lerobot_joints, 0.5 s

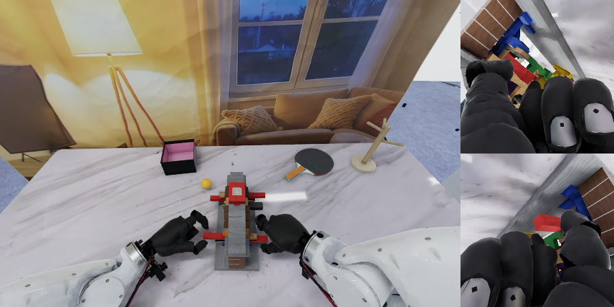R joints -3 -49 -59 -107 19 15 -47, 398 -94 72, 1 50 -87, -100 1 0, 34, tips -59 -108 191, -47 -152 203, -50 -116 104, -25 -109 113, -14 -106 107. L joints 51 -40 7 -83 1 -23 42, 401 71 84, -2 -97 -26, 100 -2 0, 30, tips -23 117 209, -9 145 208, -23 116 122, -2 109 119, 11 106 112. Camera 164 -9 619, 72 1 -69, 0 -100 -2
{"right_j1.pos": -3.2, "right_j2.pos": -49.1, "right_j3.pos": -58.8, "right_j4.pos": -106.6, "right_j5.pos": 19.1, "right_j6.pos": 14.9, "right_j7.pos": -47.2, "right_grip.pos": 36, "right_thumb_x.pos": -59.5, "right_thumb_y.pos": -107.8, "right_thumb_z.pos": 191.5, "right_index_x.pos": -47.5, "right_index_y.pos": -152.1, "right_index_z.pos": 202.6, "right_middle_x.pos": -49.7, "right_middle_y.pos": -115.7, "right_middle_z.pos": 103.6, "right_ring_x.pos": -25.5, "right_ring_y.pos": -108.7, "right_ring_z.pos": 112.7, "right_little_x.pos": -14.1, "right_little_y.pos": -106.5, "right_little_z.pos": 107.3, "left_j1.pos": 50.6, "left_j2.pos": -39.6, "left_j3.pos": 6.8, "left_j4.pos": -83.5, "left_j5.pos": 1.4, "left_j6.pos": -23.2, "left_j7.pos": 41.5, "left_grip.pos": 32, "left_thumb_x.pos": -22.6, "left_thumb_y.pos": 117.2, "left_thumb_z.pos": 209.3, "left_index_x.pos": -9.1, "left_index_y.pos": 145.4, "left_index_z.pos": 208.4, "left_middle_x.pos": -23.3, "left_middle_y.pos": 116.1, "left_middle_z.pos": 121.6, "left_ring_x.pos": -2.4, "left_ring_y.pos": 109.4, "left_ring_z.pos": 119.2, "left_little_x.pos": 11.3, "left_little_y.pos": 106.2, "left_little_z.pos": 111.6}

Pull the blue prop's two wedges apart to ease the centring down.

{"right_j1.pos": -5.4, "right_j2.pos": -50.6, "right_j3.pos": -57.9, "right_j4.pos": -104.8, "right_j5.pos": 19.5, "right_j6.pos": 15.1, "right_j7.pos": -48.0, "right_grip.pos": 34, "right_thumb_x.pos": -59.5, "right_thumb_y.pos": -107.7, "right_thumb_z.pos": 191.5, "right_index_x.pos": -47.5, "right_index_y.pos": -152.1, "right_index_z.pos": 202.6, "right_middle_x.pos": -49.8, "right_middle_y.pos": -115.8, "right_middle_z.pos": 103.6, "right_ring_x.pos": -25.5, "right_ring_y.pos": -108.8, "right_ring_z.pos": 112.7, "right_little_x.pos": -14.1, "right_little_y.pos": -106.4, "right_little_z.pos": 107.4, "left_j1.pos": 50.9, "left_j2.pos": -41.1, "left_j3.pos": 6.8, "left_j4.pos": -83.1, "left_j5.pos": 1.5, "left_j6.pos": -22.1, "left_j7.pos": 41.6, "left_grip.pos": 29, "left_thumb_x.pos": -23.2, "left_thumb_y.pos": 116.4, "left_thumb_z.pos": 209.7, "left_index_x.pos": -9.1, "left_index_y.pos": 145.4, "left_index_z.pos": 208.4, "left_middle_x.pos": -23.3, "left_middle_y.pos": 116.1, "left_middle_z.pos": 121.6, "left_ring_x.pos": -2.4, "left_ring_y.pos": 109.4, "left_ring_z.pos": 119.2, "left_little_x.pos": 11.2, "left_little_y.pos": 106.3, "left_little_z.pos": 111.5}
